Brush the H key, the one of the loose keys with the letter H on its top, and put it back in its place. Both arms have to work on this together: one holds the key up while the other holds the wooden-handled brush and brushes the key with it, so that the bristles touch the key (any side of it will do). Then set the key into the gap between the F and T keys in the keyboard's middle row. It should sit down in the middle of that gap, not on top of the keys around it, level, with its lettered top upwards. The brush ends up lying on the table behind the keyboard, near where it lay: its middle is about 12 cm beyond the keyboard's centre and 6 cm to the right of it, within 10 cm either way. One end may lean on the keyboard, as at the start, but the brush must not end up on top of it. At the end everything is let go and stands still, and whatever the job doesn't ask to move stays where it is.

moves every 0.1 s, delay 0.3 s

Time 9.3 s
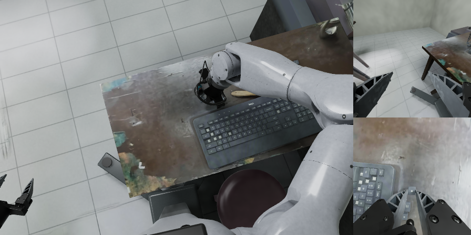C577 R523738320475596490459499591015e583630282 L387703250512559580599499486079e408617144

R501516498
R502513498
R502509498
R502505499499500499515
R501503499499500499515
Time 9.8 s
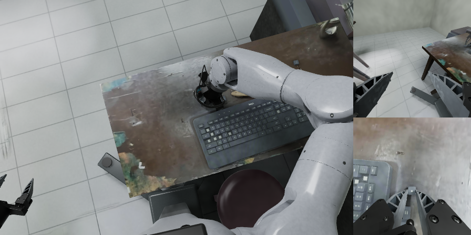C577 R523744319476596490459499591015e581634283 L387703250512559580599499486079e408617144

R500502499500501500512
R501502499
R501502498
hold
hold
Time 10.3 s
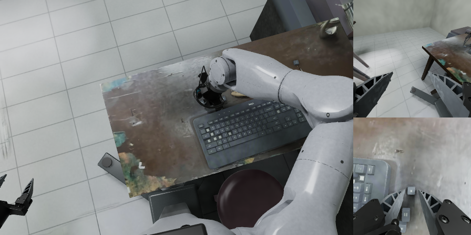C577 R523745320476597490459499591029e580634283 L387703250512559580599499486079e408617144

R501497500
R501493500
R500487501500500500513
R499484501500500500513
R499483502500500500508
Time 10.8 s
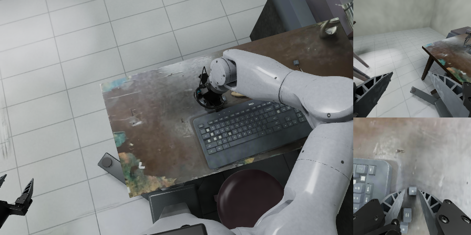C577 R523745319476596489459500591029e581634283 L387703250512559580599499486079e408617144

R499483502501500500519
R499483503501500500518
R499483502500500501510
R499484502
R499484502
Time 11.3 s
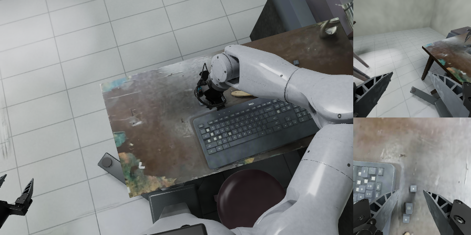C577 R523738319477597489459501591058e583630282 L387703250512559580599499486079e408617144

R499484502
R499489502
R499495502
R499498501
R499498501
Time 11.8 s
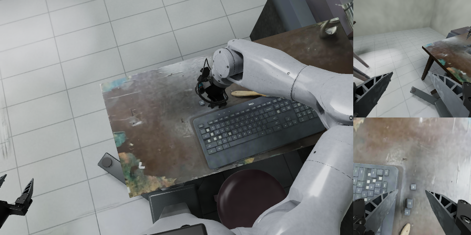C577 R524731319476596489459501591059e585627281 L387703250512559580599499486079e408617144

R499498501
R499498501
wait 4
R527501511502508495500e509497495
R588501529504527484500e527493481
R637499533505542477500e541492469
R622496519504537482500e536494470
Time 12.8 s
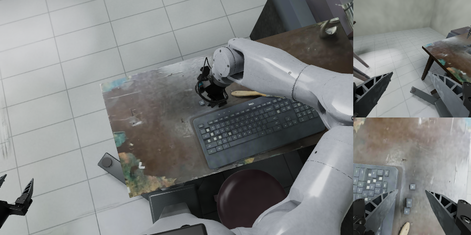C577 R526731320478597490463501593059e588626279 L387703250512559580599499486079e408617144

R560497505502517492500e518497484
R515499501500504498500
hold
hold
hold
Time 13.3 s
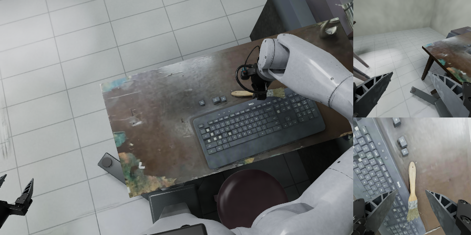C577 R568730328500600500506500600059e599624270 L387703250512559580599499486079e408617144

hold
L500501501e499500501
L501503504499501499500e495501503
L502506508e490503507
L503508512498503499500e486504511
L505511516497504498500e481506516
L506514521497505498500e477507521
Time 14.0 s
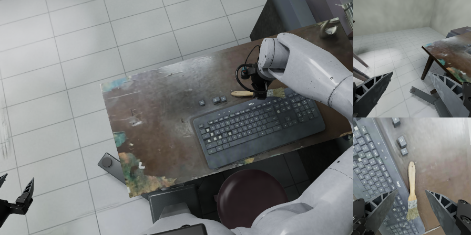C577 R568730328500600500506500600059e598624271 L387704252512560579599498486079e406618146

L508516525496506498500e474508526
L510518528495507497500e473509531
L513519532495507498500e472510536
L516520535495508499500e473511540
L521521537494509498500e474512546
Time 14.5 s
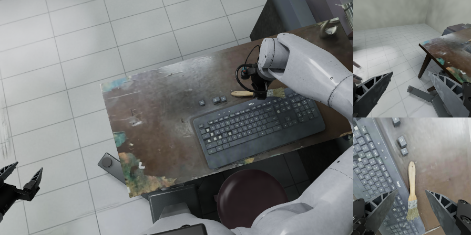C577 R568730328500600500507500600059e598624271 L391712262522565573597493477079e396621157

L524521540494510499500e476512551
L529521542493511500500e479512556
L533521543493511500500e484512560
L538520544494512501500e489512563
L543520542493512502500e495511565
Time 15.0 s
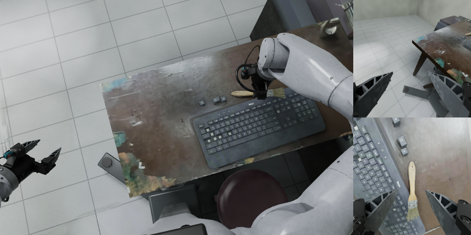C577 R568730328500600500507500600059e598624271 L402722280533572561593488464079e385627181

L546516544494512503500e501509568
L551513544495513503500e507508569
L555513540495513504500e514508568
L559511539495513505500e521507567
L563509535496514505500e527506565
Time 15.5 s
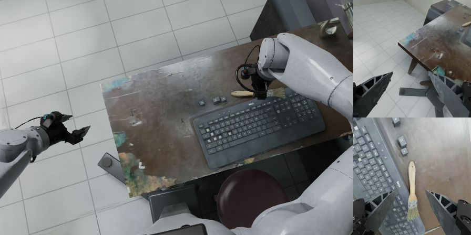C577 R568730328500600500507500600059e598624271 L423732301542579545584485448079e384632212

L566506533497514505500e533504561
L567505528497513506500e538502557
L569503524498512506500e542501552
L569501519499512506500e545500546
L568500514499512506500e547499541
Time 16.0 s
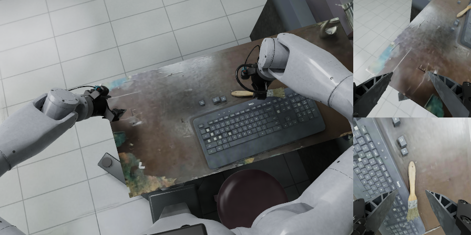C577 R568730328500600500507500600059e598624271 L454736317542586529572488431079e397634242

L567498509499512506500e548499535
L565497506500511506500e548498530
L562496503501510506500e547498524
L558495499501510505500e545497519
L554495496501509504500e542497515
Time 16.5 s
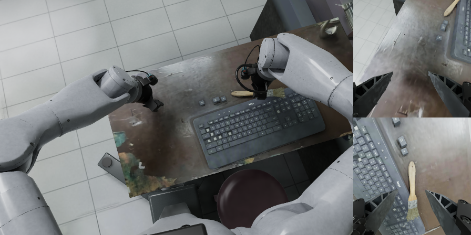C577 R568730328500600500507500600059e598624271 L488736323538591519558493419079e419634262

L547495495501508504500e538497511
L541496494501507504500e534498508
L534496495501505503500e529498506
L527497495501504503500e523498504
L519498496501503502500e517499502
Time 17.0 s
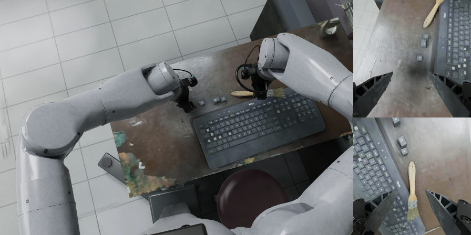C577 R568730328500600500507500600059e598624271 L513734320533593515546498411079e439633269

L512498498e510499501
L504499501e504499500
hold
hold
hold
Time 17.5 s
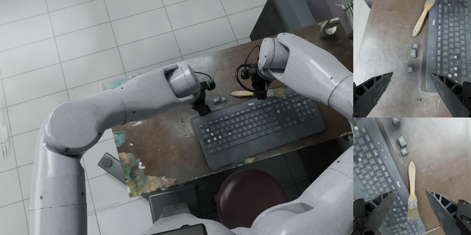C577 R568730328500600500507500600059e598624271 L522733318532594514542499409079e447633270

hold
R500503500500500500480 L500503500500501501460
R500505500500499500480 L500505500500501500460
R501510500501499500489 L501510500500500500465
R501513501 L501514500500500500484
R501509499 L502510500500501500494
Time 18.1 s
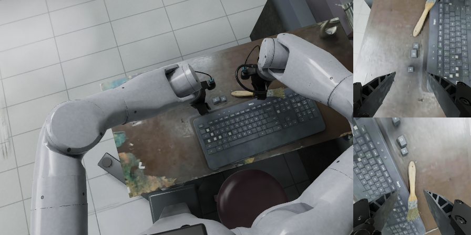C577 R568731328500600499506501600041e598625271 L522734319531594514541500409047e448633270

R500508500499499500500 L501509500
R500509501 L501510500
R500509500500499500500 L501511499
R500508500 L502510499
R500508500500499500500 L502509500
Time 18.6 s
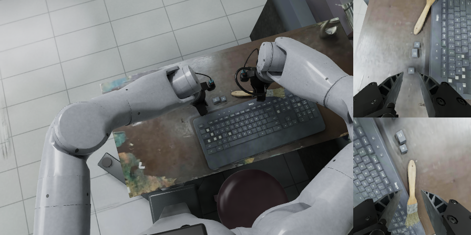C577 R568736328500600499505501600040e597626272 L522739319531594515541501409031e450636270

R500508500 L502509499
R500506500 L501507499
R500505500501499501500 L501507499
R499505501 L501506499
R500506500 L501506498
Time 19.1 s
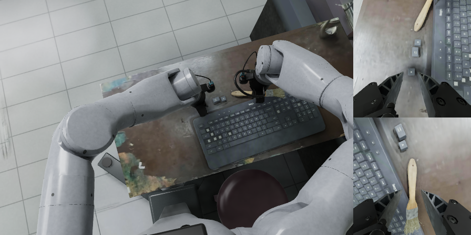C577 R569740328500600499504501600040e596628273 L522743320531594514541500409031e452639270

R500505501 L501506499
R500504501 L501506499
R499503501 L501504499
R499503500 L500503498
R499504501 L500503499
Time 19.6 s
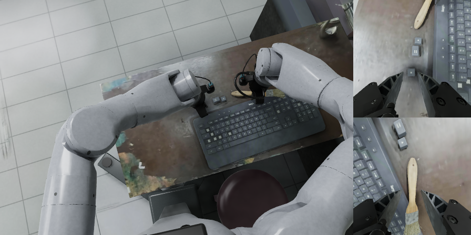C577 R569742328500600500503500600040e595629273 L522745320531594515541500409031e453640269

R499504501500499500500 L500503499
R499504501 L501503499
R499504501 L501503499
R500504500 L501503499
R500504500 L500502499
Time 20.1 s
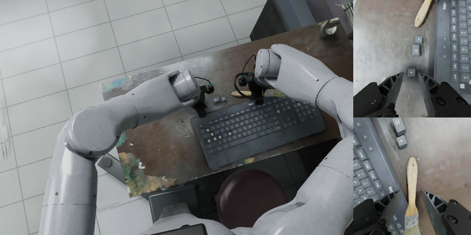C577 R569744328500600500503500600040e594630274 L522746320531594515541500409031e453641269

R500504500 L501501498
R500504500 L501501498e497506499
R499503499 L501501498e497506499
R499502498 L501501498
R500501498
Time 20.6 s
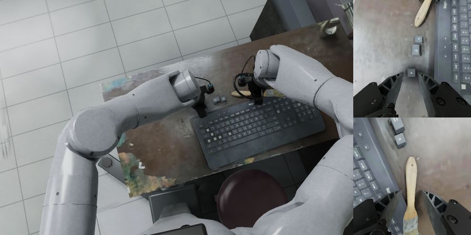C577 R569746329500600500503500600040e594631275 L522746320531594515540501409031e453642269

R500501498
R500501498
R500501498
hold
hold
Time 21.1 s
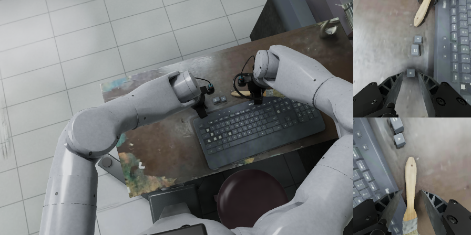C577 R569746329500600501503499600040e594631275 L523747319531594514541500409031e453643269

hold
R500501499499500500460 L500500500500500500469
R500501499499500500460 L500500500500500500469
R500499503501500500474 L500500500500500500483
R500498503501500500483 L500500500500500500485
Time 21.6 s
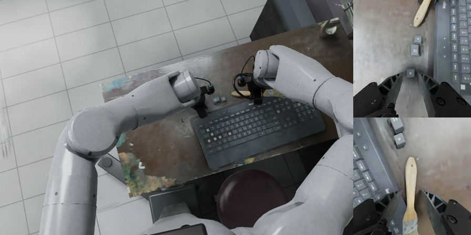C577 R569747328500600499503501600025e594631275 L523747319531594514541500409018e453643269

R500498502501500500483 L500500500500500500485
R500499502500500500483 L500500500500500500485
hold
hold
hold
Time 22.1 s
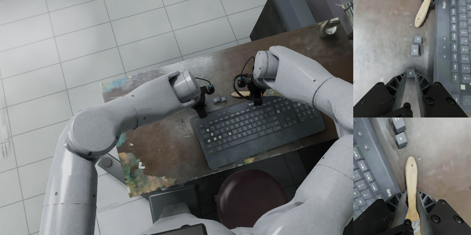C577 R569747328500600500503500600017e594632275 L523747319531594514541500409016e452643269

hold
R500498500 L500498500
R500497500 L500496500
R500493500 L500491500
R501490500 L500487501
R500489501501502500490 L502485501
R500489501 L503484500500498500490
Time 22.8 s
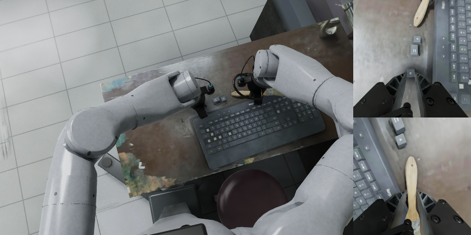C577 R569745328500600499502501600017e594631275 L523745319531594514541500409016e452642269

R499492500500502500490 L503488500
R498493502500506500490 L505489500501498500490
R496494502500510500490 L506488498501497500490
R496495502500507500490 L506490498
R495497502500509501490 L505491498500498500490
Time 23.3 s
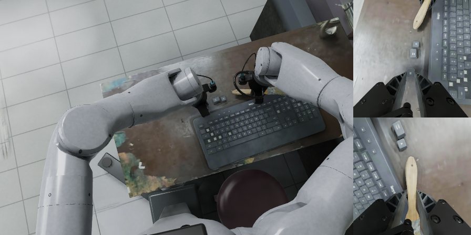C577 R568741328500600499508501600017e595629274 L523740319531594515544500410016e450639270

R493497503500514501490 L506489498500496500490
R495499502500510500490 L507491498
R496500502500510500490 L507491498500498500490e503491502
R494499502500514500490 L507489497500497500490e504489502
R495499502500511500490 L507490498
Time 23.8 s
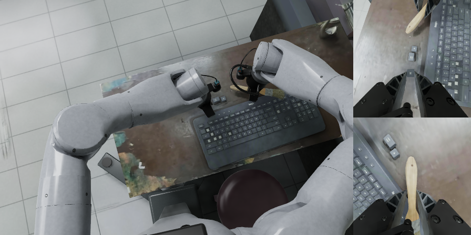C577 R566739329500600500526500597017e595630274 L527735317530594516548500412016e449637270

R494500501500510500490 L507491498501498500490
R493499502500514500490 L508489497501496500490
R494499501500510500490 L508491497
R494500501500511500490 L507491497500498500490e506489501
R492500501500515500490 L507490497500496500490e507487502
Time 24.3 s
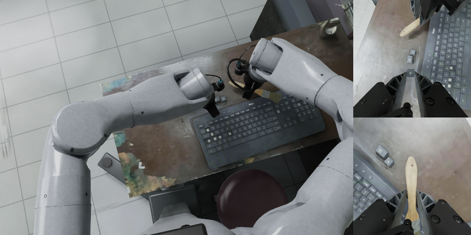C577 R563739331500600500548500588017e595631274 L529731316529594518553500415016e450634270

R494500500500510501490e497498503 L507491498
R494500500499510501490e496497504 L508494497501498500490
R494497504500515499490 L511493496500497500490
R494498504501510500490 L510495495
R495501500500509500490 L510497495500498500490
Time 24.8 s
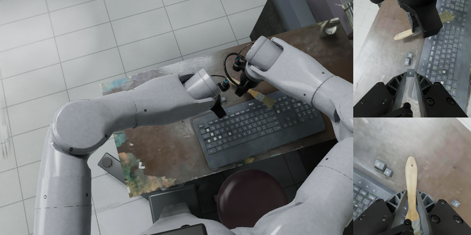C577 R561739331500600499565501576017e594633274 L532727315528594520558500418016e452631271

R494500500499514500490e496499503 L512498494501496500490e511495500
R494499501499510501490e495494505 L512498493e510494500
R497498504501509499490 L509498495501499501490
R495497505501512499490 L509498497500497501490
R493499501500511500490 L512498495
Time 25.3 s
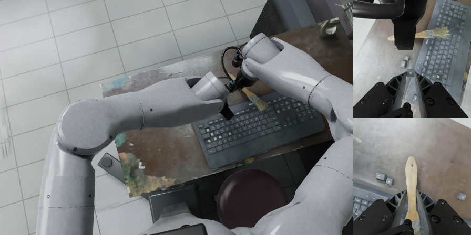C577 R557738332499600499579501561017e593633275 L537725312528594521562499421016e455631271

R494500501500511500490e493492506 L510499496500498500490
R494499501500512501490e492489507 L509499496500497500490
R496496504500510499490 L508499497
R494497505500511499490 L506499498
R494498504500512500490 L505499499501499500490
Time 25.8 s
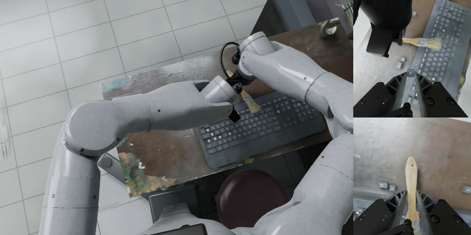C577 R555737333499600500591501542017e591632276 L541725310526594522565500424016e458631271

R495498503501510500490 L504499499
R495499503501510500490e493490506 L503500498
R494498502500510500490e491489507 L502500499
R497496504500508499490 L502500499
R496497504501507500490 L502500499
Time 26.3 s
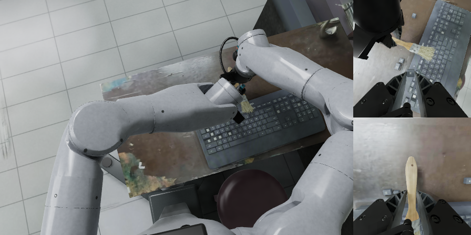C577 R552737334499600500598501522017e589630278 L543724310525594523566500425016e460631270

R497499503501508500490
R496499501500508500490
R496499502500507500490
R496498503500508500490e494495504
R497498502500506500490e494495504
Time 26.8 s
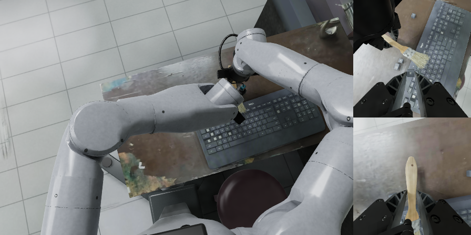C577 R550736335500600500600500507017e586628280 L543724309526594523566500425016e460631270

R498498503500505499490
R497499503500507500490
R496499503501508500490
R497499502500506500490
R497499500500504500490
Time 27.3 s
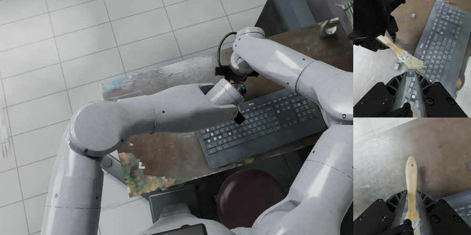C577 R548736336500600500600500495017e585627281 L543724309526594523566500425016e460631270

R498499501500504500490
R498500500
Re502504499
Re502504499
hold
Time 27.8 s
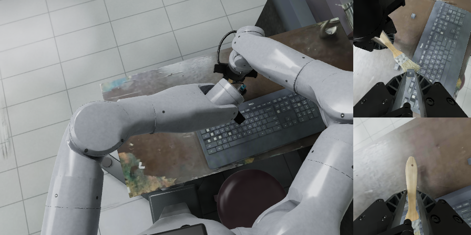C577 R548735336500600500599500487017e584627282 L543724309526594523566500425016e460631270

hold
hold
hold
hold
hold
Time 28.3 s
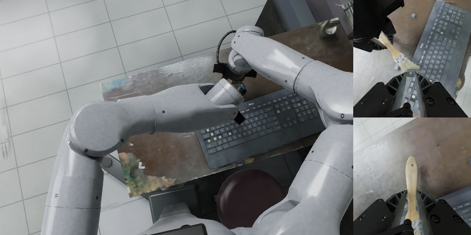C577 R547735336500600500599500486017e584628281 L543724309526594523566500425016e460631270

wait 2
R500497500
R500494500
R499492500
R498491501
R503493500
R507495499e510503494
R506497499e509505494
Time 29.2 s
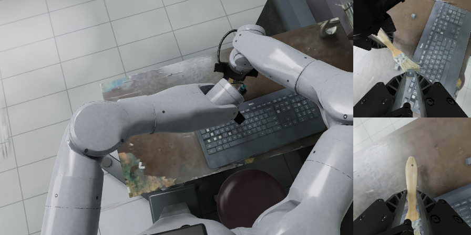C577 R548733336500600500599500486017e585627281 L543724309526594523566500425016e460631270

R502499499
R494500499
R489499500
R485499501
R485499502
